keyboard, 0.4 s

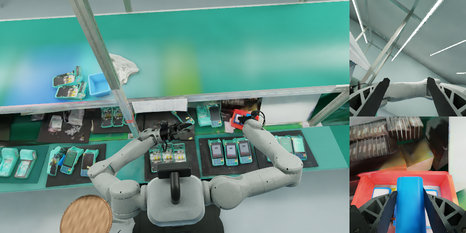R 464 1232 666, 23 70 68, 93 5 -36, 36. L 57 979 475, 86 -50 3, -25 -47 -84, 58. Camera 1327, -2 88 48, 100 2 0

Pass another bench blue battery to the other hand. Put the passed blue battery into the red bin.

R> d9 f1 k1 e2 l1 x14
